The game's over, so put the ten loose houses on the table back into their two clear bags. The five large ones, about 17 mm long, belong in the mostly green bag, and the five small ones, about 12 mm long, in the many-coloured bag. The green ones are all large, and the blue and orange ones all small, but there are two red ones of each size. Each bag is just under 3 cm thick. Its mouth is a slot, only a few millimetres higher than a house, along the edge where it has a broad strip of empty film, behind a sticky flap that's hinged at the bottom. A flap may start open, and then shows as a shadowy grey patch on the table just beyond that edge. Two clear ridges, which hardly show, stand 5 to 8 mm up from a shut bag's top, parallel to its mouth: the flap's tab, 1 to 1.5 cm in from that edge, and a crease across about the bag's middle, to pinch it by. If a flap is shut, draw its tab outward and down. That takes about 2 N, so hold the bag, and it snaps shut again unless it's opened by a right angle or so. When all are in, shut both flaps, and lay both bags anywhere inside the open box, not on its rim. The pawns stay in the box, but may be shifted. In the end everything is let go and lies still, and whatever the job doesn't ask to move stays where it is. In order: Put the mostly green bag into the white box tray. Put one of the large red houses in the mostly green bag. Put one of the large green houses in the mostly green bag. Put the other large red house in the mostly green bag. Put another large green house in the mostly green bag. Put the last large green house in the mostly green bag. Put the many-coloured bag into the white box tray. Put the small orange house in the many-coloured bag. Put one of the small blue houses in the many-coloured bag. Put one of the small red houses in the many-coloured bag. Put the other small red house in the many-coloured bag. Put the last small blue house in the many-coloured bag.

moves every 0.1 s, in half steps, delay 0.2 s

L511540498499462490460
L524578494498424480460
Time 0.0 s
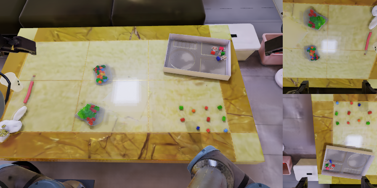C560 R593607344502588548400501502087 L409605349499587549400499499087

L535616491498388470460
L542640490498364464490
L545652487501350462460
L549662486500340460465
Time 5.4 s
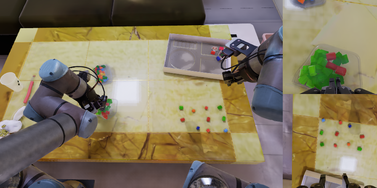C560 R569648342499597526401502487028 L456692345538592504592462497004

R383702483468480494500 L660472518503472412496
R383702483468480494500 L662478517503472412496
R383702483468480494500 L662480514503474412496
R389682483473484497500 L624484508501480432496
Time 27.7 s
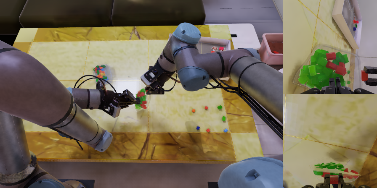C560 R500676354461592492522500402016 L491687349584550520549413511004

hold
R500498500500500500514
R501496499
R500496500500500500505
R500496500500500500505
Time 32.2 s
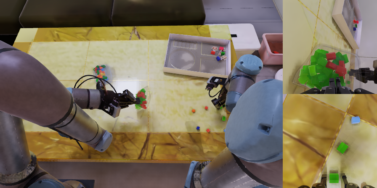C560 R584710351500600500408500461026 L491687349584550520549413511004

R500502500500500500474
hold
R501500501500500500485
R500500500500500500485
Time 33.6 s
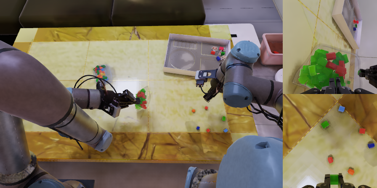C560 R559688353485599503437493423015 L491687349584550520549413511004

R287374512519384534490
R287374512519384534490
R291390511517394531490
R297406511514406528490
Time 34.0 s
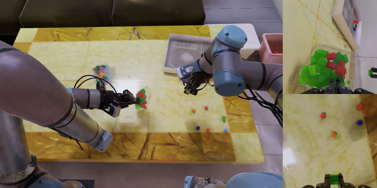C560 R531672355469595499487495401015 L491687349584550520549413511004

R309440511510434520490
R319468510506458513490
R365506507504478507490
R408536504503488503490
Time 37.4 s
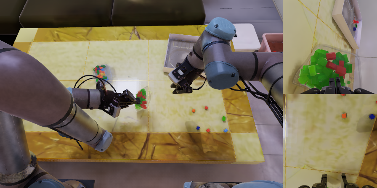C560 R533674351471596496510499400025 L491687349584550520549413511004

R702592442498540462500
R702592442498540462500
R702592442498542462500
R680592447499534469500
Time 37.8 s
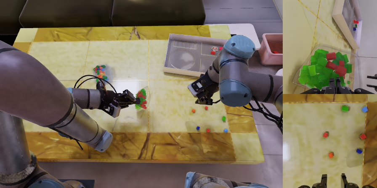C560 R557685345486599499493498400025 L491687349584550520549413511004

R657590455500526476500
R608568466500516484500
R568548477499510493500
R536528484499504496500
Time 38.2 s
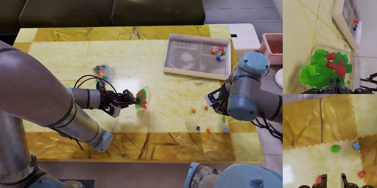C560 R579695339498600500479500402025 L491687349584550520549413511004

R516516491
R507510493
R503506497
R500504497
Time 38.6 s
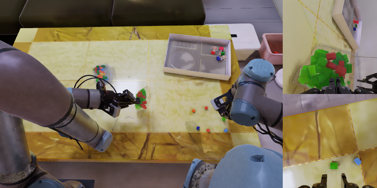C560 R583698338500600500478500403025 L491687349584550520549413511004

hold
hold
hold
hold
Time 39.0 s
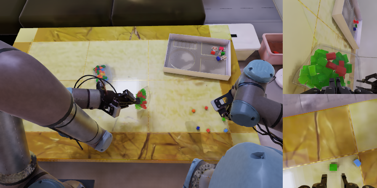C560 R583699337500600500478500403025 L491687349584550520549413511004

hold
R510524499
R519548497
R521564497
R519572497
R511560498
R507548499
R503532500
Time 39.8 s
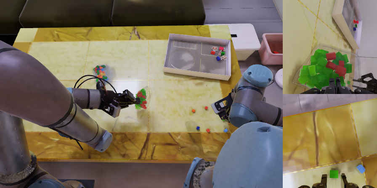C560 R585706337500600500478500403025 L491687349584550520549413511004

R501520499
R501510499500502500475
R501504499500502500475
R500502500500500500475
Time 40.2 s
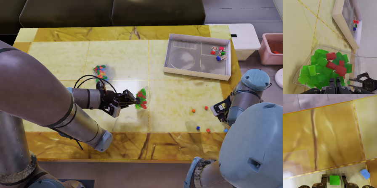C560 R586710337500600500478500403025 L491687349584550520549413511004

hold
R501500501500500500484
R500500500500500500484
R494466502500500500484
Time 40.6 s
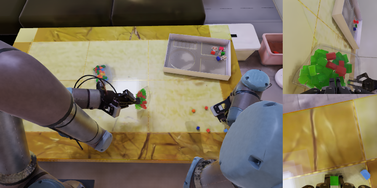C560 R585709337500600500477500403015 L491687349584550520549413511004

R489432502
R444404509499492508490
R403386517502482517490
R357378522501474526490
R326376526501468531490
R306376528501466534490
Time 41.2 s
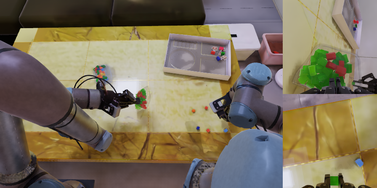C560 R576697338494600500483499401015 L491687349584550520549413511004

R296376528501464534490
R290376528501464534490
R287376528499464535490
R287376528499464535490
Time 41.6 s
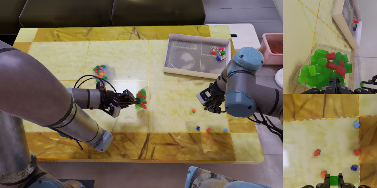C560 R555685342482598498496498400015 L491687349584550520549413511004

R287376528499464535490
R291390527499468533490
R297406527501470528490
R309440525500480521490
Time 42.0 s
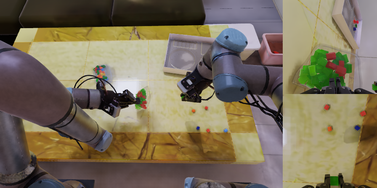C560 R530670345468595494512498401015 L491687349584550520549413511004

R319468524501486513490
R364506518501492507490
R408536514
R450558510
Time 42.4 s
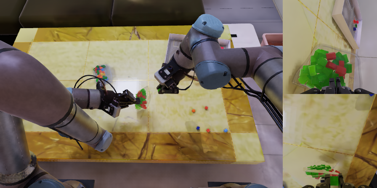C560 R507664348461592491520499402015 L491687349584550520549413511004

R480572504
R493568501
R499558499
R500540500
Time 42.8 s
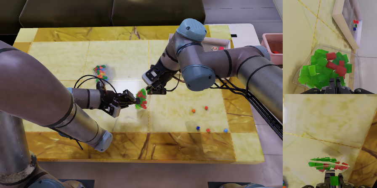C560 R501671350461592492521500402015 L491687349584550520549413511004

R500524500
R500512500
R500506500
hold
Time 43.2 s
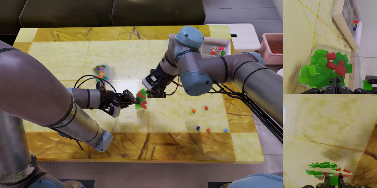C560 R501676349461592492521500402015 L491687349584550520549413511004

hold
hold
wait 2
R500498500500500500514
hold
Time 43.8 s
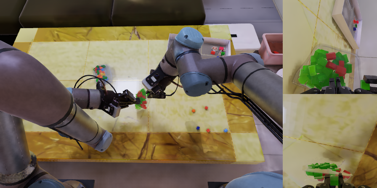C560 R501676349461592492521500402015 L491687349584550520549413511004

R500498500500500500505
R500498500500500500505
R500496500500500500506
R503496500
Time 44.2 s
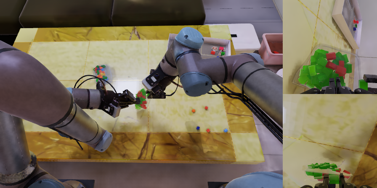C560 R501676349461592491521500402026 L491687349584550520549413511004

R517460504
R531426508500500500505
R531430508
R524444506
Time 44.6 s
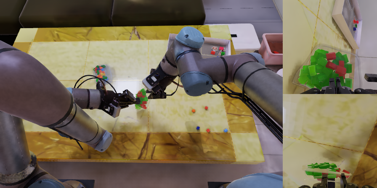C560 R502674349461592491521500402025 L491687349584550520549413511004

R514466504
R507482502
R504492502
hold
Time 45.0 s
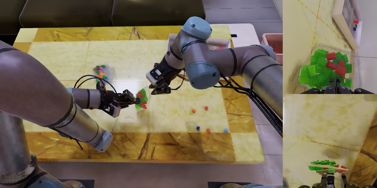C560 R505667350461592491521500402025 L491687349584550520549413511004

hold
hold
hold
hold
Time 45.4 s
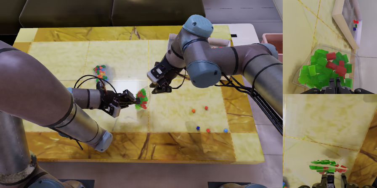C560 R506666350461592491521500402025 L491687349584550520549413511004

hold
hold
R499504499
R499504499
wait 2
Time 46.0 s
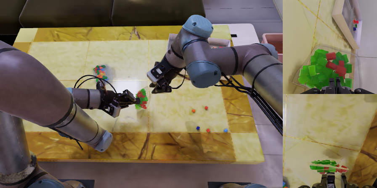C560 R505667350461592491521500402025 L491687349584550520549413511004

hold
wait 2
R499502517500500500479
R498508534500500500479
R517510538500500500479
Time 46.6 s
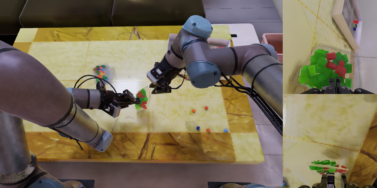C560 R505667350461592491521500402025 L491687349584550520549413511004

R537508539
R558522532501500499491
R572534527
R561554518
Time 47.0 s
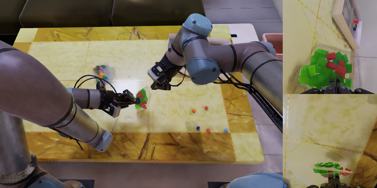C560 R509669355461592491521499402004 L491687349584550520549413511004

R547570511
R517572504
R492570499
R473540494
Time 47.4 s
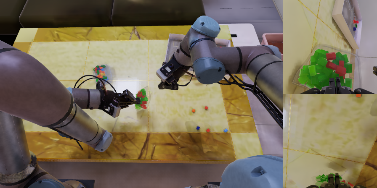C560 R515675356461592491521500402004 L491687349584550520549413511004

R461514492
R454488490
R451472490
R451470493
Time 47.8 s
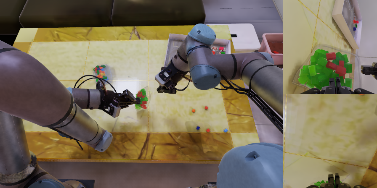C560 R511680356461592491521499402004 L491687349584550520549413511004

R452472491
R459482493
R465490494
R476492497
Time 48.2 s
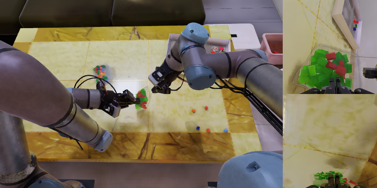C560 R506677354461592491521499402004 L491687349584550520549413511004

R487492501
R505464506
R521434508
R522438507
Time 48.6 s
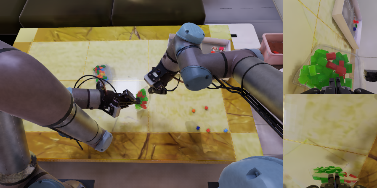C560 R503675354461592491521499402004 L491687349584550520549413511004

R519448507
R512468505
R508482503
R503488503
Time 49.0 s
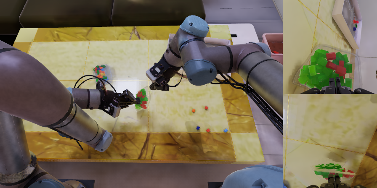C560 R505670354461592491521499402004 L491687349584550520549413511004

R503492503
R501494501
hold
hold
